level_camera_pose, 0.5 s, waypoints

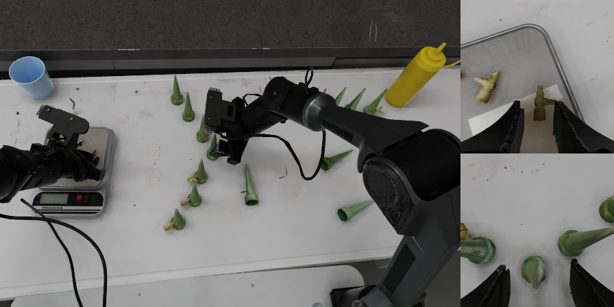R 28 655 355, -50 86 6, 7 -3 100, 50. L -241 666 307, 19 85 49, 93 0 -36, 25. Camera 718, 8 89 44, 100 -9 0
R507664339450586506507497600050 L440667327519585549593500464025

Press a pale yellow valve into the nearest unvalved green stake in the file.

R507665337455588485470500595038 L440667327518585549593500464024
